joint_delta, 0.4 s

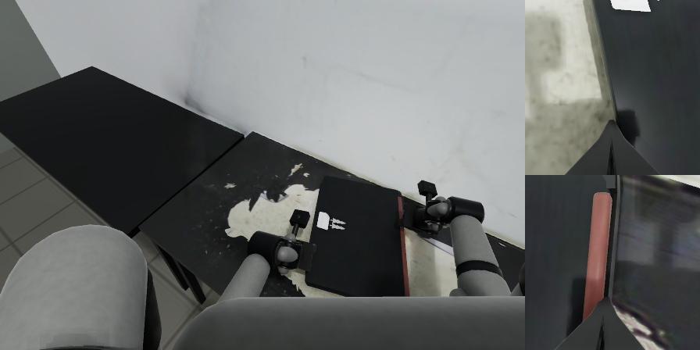R joints 3 17 20 -84 14 54 -19, 515 -375 18, 52 9 -85, -21 -95 -23, 0. L joints 20 9 -29 -109 8 57 -3, 400 -56 21, 34 -48 -81, -44 -84 31, 0. Torso joints 720. Base. Camera 64 60 708, 68 0 -73, 0 -100 -1

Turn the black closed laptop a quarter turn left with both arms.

R492512473508493495475500 L528510498470505505516500 B500500500
